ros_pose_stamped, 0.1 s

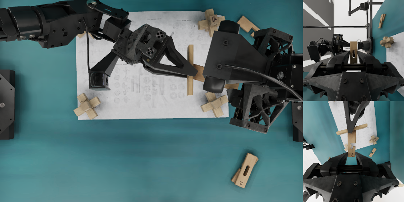R 43 -144 242, 7 24 -97, 96 -26 1, 27. L 63 -59 233, -51 -86 0, 0 0 -100, 27. Camera -4 6 698, 2 0 -100, 1 -100 0
right_pose: {position: {x: 0.0431, y: -0.1439, z: 0.2422}, orientation: {x: -0.788, y: -0.602, z: -0.102, w: 0.071}}
right_gripper: {position: 0.0268}
left_pose: {position: {x: 0.0627, y: -0.0592, z: 0.2333}, orientation: {x: -0.187, y: -0.682, z: 0.682, w: 0.186}}
left_gripper: {position: 0.0267}

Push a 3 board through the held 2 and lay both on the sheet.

right_pose: {position: {x: 0.0511, y: -0.1421, z: 0.2415}, orientation: {x: -0.760, y: -0.638, z: -0.096, w: 0.078}}
right_gripper: {position: 0.0000}
left_pose: {position: {x: 0.0648, y: -0.0592, z: 0.2332}, orientation: {x: -0.182, y: -0.684, z: 0.683, w: 0.183}}
left_gripper: {position: 0.0000}
